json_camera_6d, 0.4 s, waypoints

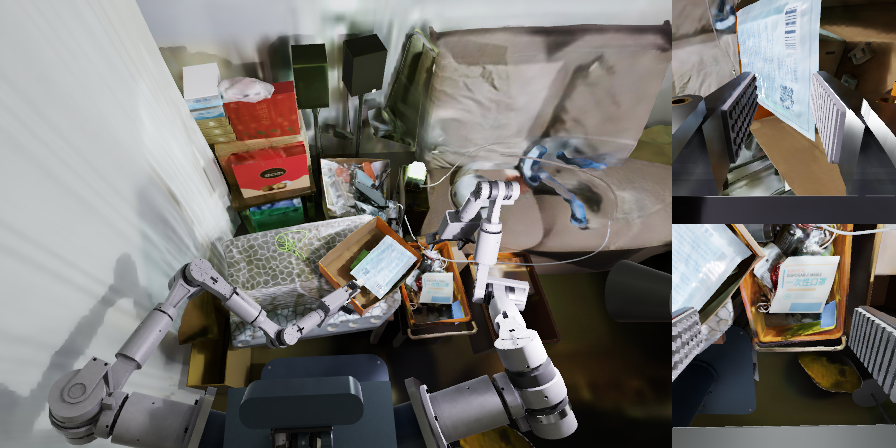R 348 76 1179, -2 49 87, 100 -3 4, 81. L 73 209 1222, 61 -28 74, -37 73 58, 33. Camera 1331, 0 -47 -88
{"right": {"position": [0.348, 0.076, 1.179], "rotation": [-0.048, -0.871, 0.489, 0.999, -0.031, 0.044], "gripper": 0.081}, "left": {"position": [0.073, 0.209, 1.222], "rotation": [0.701, 0.626, -0.342, -0.368, 0.728, 0.578], "gripper": 0.033}}

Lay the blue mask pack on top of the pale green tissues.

{"done": true}
